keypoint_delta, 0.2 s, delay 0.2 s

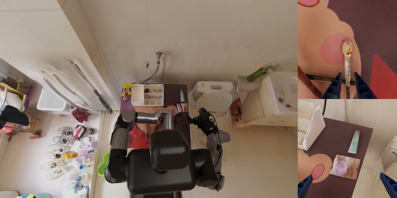R 329 1107 330, -30 57 76, 93 2 36, 101. L 144 1238 251, 10 99 7, 63 0 -78, 18. Camera 1273, 0 93 37, 100 1 0

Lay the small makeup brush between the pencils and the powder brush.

L501515500497500503502500496
